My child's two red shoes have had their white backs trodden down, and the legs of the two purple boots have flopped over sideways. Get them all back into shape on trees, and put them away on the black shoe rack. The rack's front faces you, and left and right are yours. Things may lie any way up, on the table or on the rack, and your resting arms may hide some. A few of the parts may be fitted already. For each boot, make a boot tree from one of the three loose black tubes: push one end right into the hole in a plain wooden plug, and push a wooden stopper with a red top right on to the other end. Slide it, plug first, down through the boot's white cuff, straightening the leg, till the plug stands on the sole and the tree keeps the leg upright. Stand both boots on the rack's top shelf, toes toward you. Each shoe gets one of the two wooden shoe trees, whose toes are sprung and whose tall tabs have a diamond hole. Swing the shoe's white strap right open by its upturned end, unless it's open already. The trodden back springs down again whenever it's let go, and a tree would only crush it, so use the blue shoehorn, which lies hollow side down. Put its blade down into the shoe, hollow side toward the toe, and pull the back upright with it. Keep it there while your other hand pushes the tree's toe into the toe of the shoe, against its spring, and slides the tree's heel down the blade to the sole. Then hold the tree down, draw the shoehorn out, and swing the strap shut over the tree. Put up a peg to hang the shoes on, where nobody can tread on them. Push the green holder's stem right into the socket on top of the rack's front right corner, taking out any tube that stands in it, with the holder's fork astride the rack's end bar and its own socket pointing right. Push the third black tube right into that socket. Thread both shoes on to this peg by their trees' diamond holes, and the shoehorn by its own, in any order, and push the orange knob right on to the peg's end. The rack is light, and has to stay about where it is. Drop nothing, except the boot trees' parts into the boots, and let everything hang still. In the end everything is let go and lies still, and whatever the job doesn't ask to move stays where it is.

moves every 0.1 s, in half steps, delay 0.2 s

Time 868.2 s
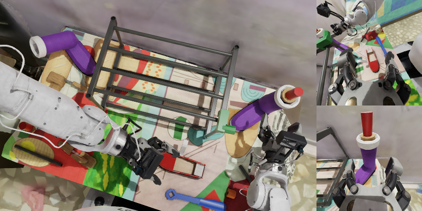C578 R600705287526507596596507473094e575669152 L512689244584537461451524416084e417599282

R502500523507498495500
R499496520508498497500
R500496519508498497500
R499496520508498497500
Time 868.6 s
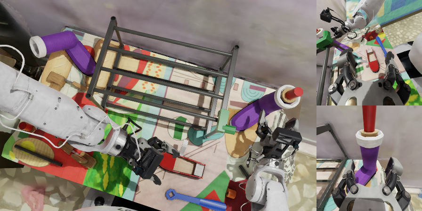C578 R600707290525503597597505475094e574671157 L512689244584537461451524416084e417599282

R500496519508498497500
R499494515506498498500
R502490510
R501486508
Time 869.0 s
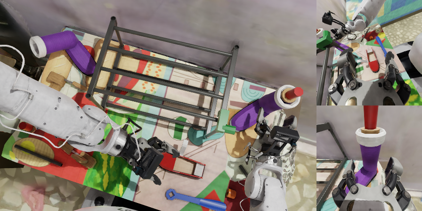C578 R600710292524501597597504476094e574673160 L512689244584537461451524416084e417599282

R500484506
R500484506
R500486506
R500488506
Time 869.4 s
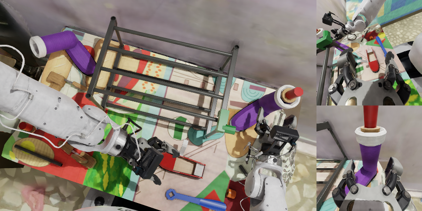C578 R600709292523500597597504477094e574673161 L512689244584537461451524416084e417599282

R501492504
R501496502
hold
hold
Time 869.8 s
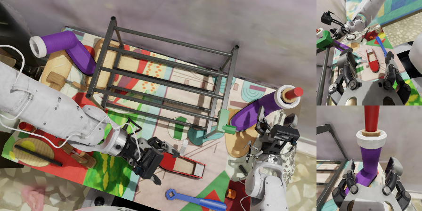C578 R600708293523499597597504477094e574673162 L512689244584537461451524416084e417599282

R504494518
R507490531502500499500
R505490532
R503498526502500499500
R504500522
